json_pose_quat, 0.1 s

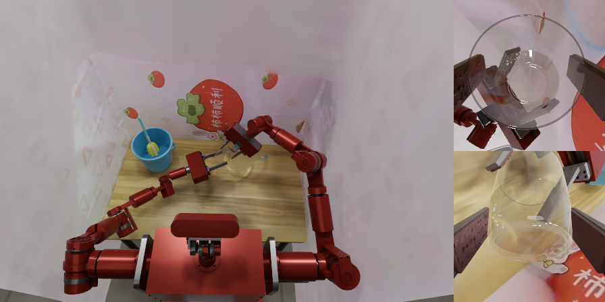R 562 -61 192, 8 49 -87, 46 76 47, 66. L 546 -33 161, 34 -93 13, 93 31 -19, 72. Camera -159 -37 1264, 56 -1 -83, 1 -100 2
{"right": {"position": [0.562, -0.061, 0.192], "rotation": [0.021, -0.237, -0.937, -0.256], "gripper": 0.066}, "left": {"position": [0.546, -0.033, 0.161], "rotation": [0.570, 0.325, 0.576, -0.488], "gripper": 0.072}}

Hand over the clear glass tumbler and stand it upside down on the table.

{"right": {"gripper": 0.025}, "left": {"position": [0.546, -0.033, 0.162], "rotation": [0.570, 0.326, 0.575, -0.487], "gripper": 0.094}}
